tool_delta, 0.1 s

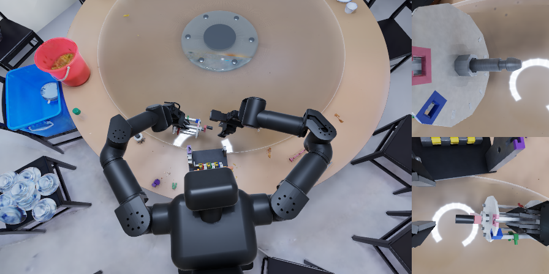R 63 1066 410, -40 92 3, 12 1 99, 49. L -132 1151 471, 42 90 -8, 18 0 98, 20. Camera 1258, -2 94 33, 100 2 0

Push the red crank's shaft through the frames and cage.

R527513520498496503501 L500500500500500500480
